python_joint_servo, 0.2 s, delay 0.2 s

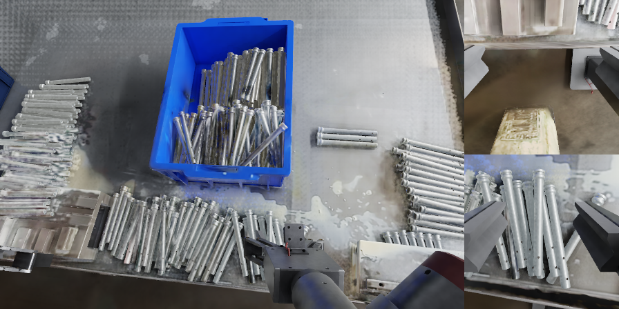R joints 159 -115 -105 -54 2 99 44, 404 42 82, 36 20 -91, 10 -98 -17, 55. L joints 35 46 -66 -115 -80 129 -68, 318 467 147, 2 -1 -100, -1 -100 1, 82. Camera 338 45 650, 36 16 -92, 12 -98 -12
right.servo_j([2.782, -1.999, -1.841, -0.948, 0.038, 1.732, 0.762])
right.gripper.move(0.055)
left.servo_j([0.607, 0.808, -1.146, -2.006, -1.404, 2.260, -1.184])
left.gripper.move(0.082)

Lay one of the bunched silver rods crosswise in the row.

right.servo_j([2.773, -1.998, -1.918, -0.944, 0.033, 1.678, 0.807])
right.gripper.move(0.028)
left.servo_j([0.600, 0.807, -1.146, -1.999, -1.405, 2.263, -1.180])
